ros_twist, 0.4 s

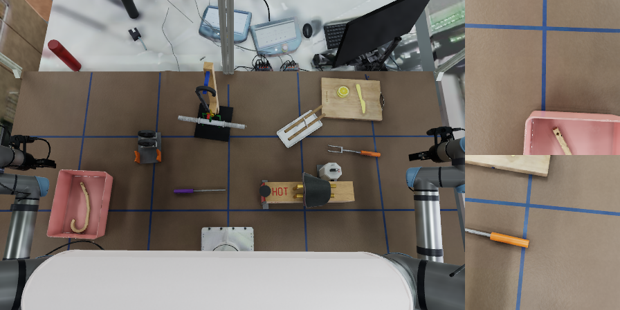R 414 -853 268, 10 -6 -99, 8 -99 7, 87. L 391 808 246, 3 -4 -100, 2 -100 4, 88. Camera 146 -32 1460, 23 0 -97, -1 -100 0

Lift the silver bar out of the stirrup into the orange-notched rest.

right_twist: {linear: {x: 0.000, y: 0.000, z: 0.000}, angular: {x: 0.00, y: 0.00, z: 0.00}}
right_gripper: {position: 0.087}
left_twist: {linear: {x: 0.021, y: -0.241, z: 0.013}, angular: {x: -0.43, y: -0.37, z: 0.52}}
left_gripper: {position: 0.088}
